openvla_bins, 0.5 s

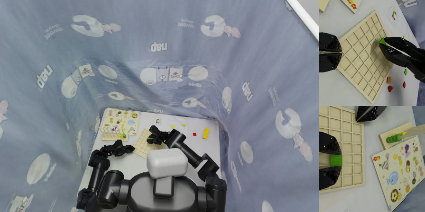R -84 258 1479, -58 14 80, 47 -74 47, 24. L -200 335 1462, 73 8 67, 35 81 -48, 0. Camera 1438, 1 -52 -85

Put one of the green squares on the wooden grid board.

126 133 137 129 127 127 0 128 128 128 128 128 128 0
